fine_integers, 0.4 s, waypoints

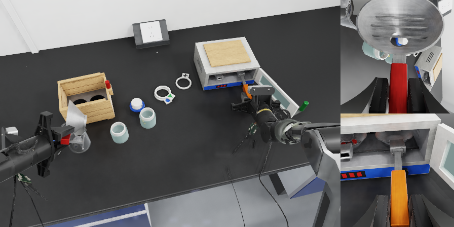R 518 -368 47, 91 -13 -40, -13 -99 1, 17. L 397 213 200, 61 -54 -58, 48 -33 81, 16. Camera 18 34 778, 55 -13 -82, -23 -97 0
51826,-36816,4662,25548,-1594,16759,1699,39712,21306,19951,19974,9779,4319,1611

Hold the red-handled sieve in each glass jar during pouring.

51735,-36528,5114,25652,-1468,16674,316,39666,19861,21256,19000,9705,3601,0
